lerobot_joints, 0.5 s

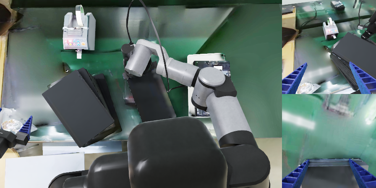R joints -69 -15 65 -59 -58 76 -44, 407 -14 26, 11 3 -99, 21 -98 0, 93. L joints 65 51 69 -130 126 51 136, 251 414 357, 76 -32 -57, -38 -92 1, 103. Camera 133 22 1122, 16 -2 -99, -15 -99 0
{"right_j1.pos": -68.8, "right_j2.pos": -15.2, "right_j3.pos": 64.7, "right_j4.pos": -59.2, "right_j5.pos": -57.5, "right_j6.pos": 75.8, "right_j7.pos": -44.2, "right_grip.pos": 90, "left_j1.pos": 64.9, "left_j2.pos": 51.0, "left_j3.pos": 68.8, "left_j4.pos": -129.7, "left_j5.pos": 125.9, "left_j6.pos": 51.4, "left_j7.pos": 136.0, "left_grip.pos": 100}

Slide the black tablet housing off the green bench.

{"right_j1.pos": -68.0, "right_j2.pos": -15.5, "right_j3.pos": 65.2, "right_j4.pos": -61.3, "right_j5.pos": -58.7, "right_j6.pos": 78.0, "right_j7.pos": -44.4, "right_grip.pos": 91, "left_j1.pos": 64.9, "left_j2.pos": 51.0, "left_j3.pos": 68.8, "left_j4.pos": -129.7, "left_j5.pos": 125.9, "left_j6.pos": 51.4, "left_j7.pos": 136.0, "left_grip.pos": 100}
